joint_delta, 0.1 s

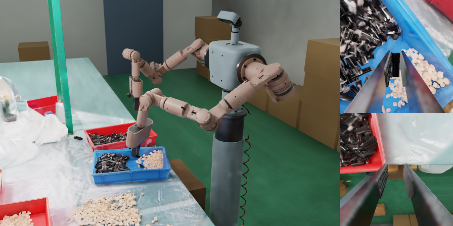R joints -46 58 77 -101 45 134 22, 430 -414 142, 2 -2 -100, 0 -100 2, 28. L joints -142 -100 148 -59 -44 79 1, 561 57 65, 10 -31 -95, -81 -57 10, 14. Camera 941 1617 865, -32 -88 -34, -94 34 0

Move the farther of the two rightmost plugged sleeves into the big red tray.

R520494476513522497521499 L502488493484528530398495
